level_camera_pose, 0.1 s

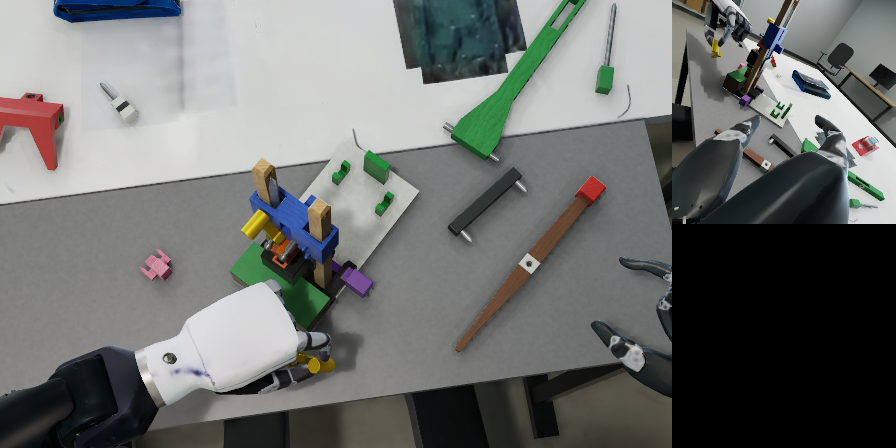R 258 842 167, -89 16 43, 30 -51 81, 57, tips 21 83 175, 23 157 190, 2 93 123, -16 98 125, -34 101 121. L -16 896 115, 68 73 -9, 69 -58 44, 12, tips 10 95 168, 13 131 178, 20 94 118, 37 92 111, 53 94 119. Camera 1018, 0 96 27, 100 0 0
R565710292411516543530449581057t500500500i500500500m500500500r500500500l500500500 L496724279568573491569442544012t500500500i500500500m500500500r500500500l500500500

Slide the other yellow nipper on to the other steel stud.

R565710292411516543530449581058i500499500 L501718278579561496556430544000
